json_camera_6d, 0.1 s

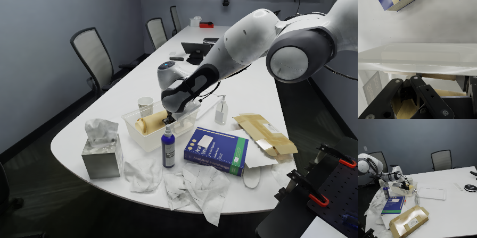R -6 44 976, 13 72 68, -76 51 -40, 51. Camera 614, 2 -82 -57
{"arm": {"position": [-0.006, 0.044, 0.976], "rotation": [0.636, 0.466, -0.615, -0.762, 0.508, -0.402], "gripper": 0.051}}

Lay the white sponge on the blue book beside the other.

{"arm": {"position": [0.005, 0.028, 0.965], "rotation": [0.655, 0.442, -0.613, -0.743, 0.526, -0.414], "gripper": 0.051}}
